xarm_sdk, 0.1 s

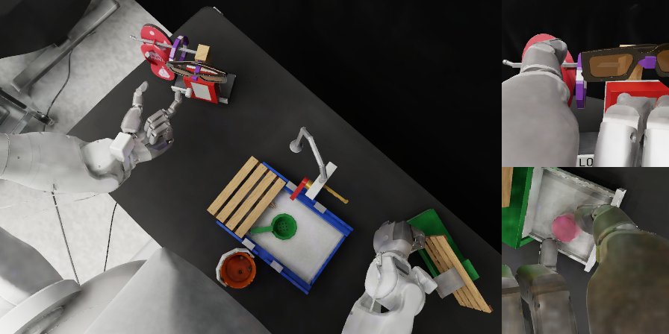R 532 -240 34, 43 -47 -77, -73 -68 0, 29, tips -43 -80 196, -39 -115 195, -19 -80 96, 0 -82 92, 20 -87 81. L 378 413 196, 84 31 44, 54 -56 -63, 69, tips -52 62 200, -51 143 200, -17 78 100, 1 80 93, 21 83 84. Camera 261 25 998, 15 14 -98, 68 -73 0
right.set_servo_cartesian([531.9, -240.5, 33.6, 179.8, -39.8, -46.9])
right.set_gripper_position(265)
right.move_thumb(-43.2, -79.6, 195.8)
right.move_index(-38.5, -114.9, 194.9)
right.move_middle(-19.2, -79.7, 96.3)
right.move_ring(0.2, -82.2, 92.5)
right.move_little(20.1, -87.4, 80.9)
left.set_servo_cartesian([377.6, 413.3, 196.4, -55.0, -39.4, -93.7])
left.set_gripper_position(613)
left.move_thumb(-51.9, 62.5, 200.0)
left.move_index(-51.2, 142.7, 199.9)
left.move_middle(-16.7, 78.4, 100.4)
left.move_ring(1.1, 79.8, 92.8)
left.move_little(20.8, 82.6, 84.4)

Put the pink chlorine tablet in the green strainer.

right.set_servo_cartesian([533.3, -241.8, 31.5, 180.0, -39.8, -47.0])
right.set_gripper_position(288)
right.move_thumb(-42.9, -80.3, 195.6)
right.move_little(20.0, -87.5, 80.8)
left.set_servo_cartesian([377.8, 413.3, 196.5, -55.0, -39.4, -93.8])
left.set_gripper_position(625)
left.move_index(-51.2, 142.6, 199.9)
left.move_ring(1.2, 79.7, 92.9)
